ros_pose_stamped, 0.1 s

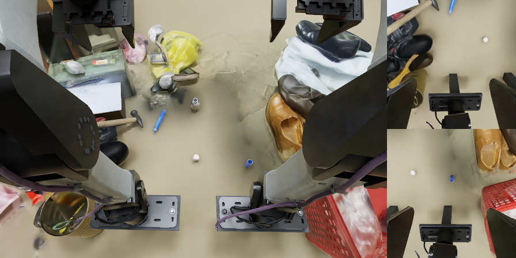R 279 -184 471, 41 2 -91, -3 -100 -3, 87. L 280 180 455, 39 -4 -92, 1 -100 5, 87. Camera -85 3 743, 49 2 -87, 1 -100 -1
right_pose: {position: {x: 0.2791, y: -0.1843, z: 0.4708}, orientation: {x: -0.977, y: 0.020, z: -0.211, w: 0.013}}
right_gripper: {position: 0.0870}
left_pose: {position: {x: 0.2797, y: 0.1799, z: 0.4547}, orientation: {x: 0.979, y: 0.011, z: 0.201, w: 0.024}}
left_gripper: {position: 0.0870}

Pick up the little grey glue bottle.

right_pose: {position: {x: 0.2990, y: -0.1675, z: 0.4417}, orientation: {x: -0.980, y: 0.071, z: -0.185, w: 0.026}}
left_pose: {position: {x: 0.2749, y: 0.1652, z: 0.4343}, orientation: {x: 0.976, y: 0.089, z: 0.199, w: 0.029}}
left_gripper: {position: 0.0804}
